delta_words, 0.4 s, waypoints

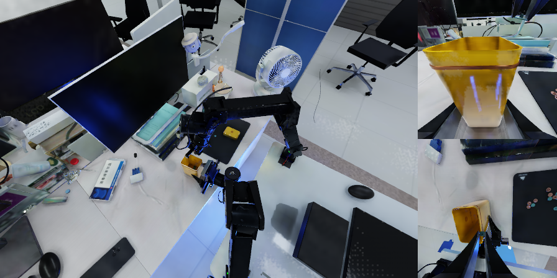R -53 587 295, -26 96 -7, 55 21 81, 10. L -59 697 255, -89 15 44, 44 0 90, 58. Camera 735, 0 85 52, 100 0 0

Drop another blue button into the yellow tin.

R left 18 down 5 near 29 cw 1 tipleft 3 open 14 L right 1 down 6 away 1 tipnear 1 cw 1 close 40
